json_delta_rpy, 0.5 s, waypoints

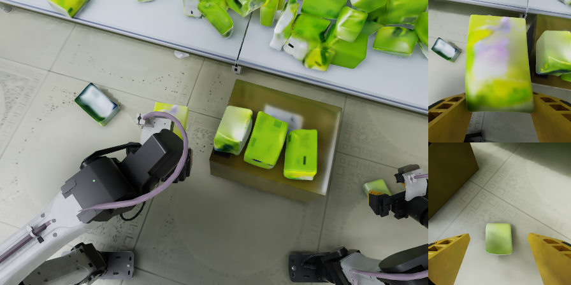R 210 -488 77, 62 20 -76, 31 -95 0, 93. L 252 104 262, 56 -11 -82, -11 -99 5, 75. Camera 64 -10 891, 32 1 -95, 1 -100 0

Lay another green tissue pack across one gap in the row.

{"right": {"position": {"x": 1.1, "y": 2.6, "z": 0.5}, "rotation": {"roll": 0.5, "pitch": -0.8, "yaw": 0.3}, "grip": 1.00}, "left": {"position": {"x": 13.7, "y": -155.3, "z": 42.0}, "rotation": {"roll": -2.6, "pitch": -2.1, "yaw": -8.9}, "grip": 0.36}}
